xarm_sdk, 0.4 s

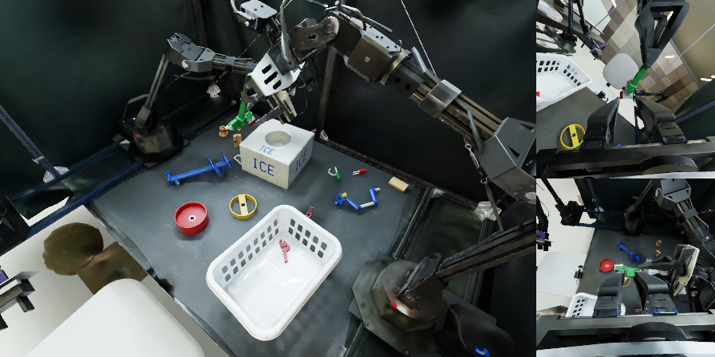R 8 -22 384, -11 74 -66, 99 14 -1, 11. L 47 3 307, -99 -14 0, -9 66 75, 28. Camera -345 -354 654, 54 42 -73, 62 -79 0
right.set_servo_cartesian([8.0, -21.7, 384.2, -178.9, -48.6, 97.3])
right.set_gripper_position(149)
left.set_servo_cartesian([47.3, 3.0, 307.2, 90.2, -41.6, -82.3])
left.set_gripper_position(395)

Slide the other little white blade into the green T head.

right.set_servo_cartesian([6.5, -20.4, 385.2, -178.8, -48.8, 97.3])
right.set_gripper_position(0)
left.set_servo_cartesian([46.1, 6.1, 305.3, 89.9, -41.5, -82.3])
left.set_gripper_position(566)
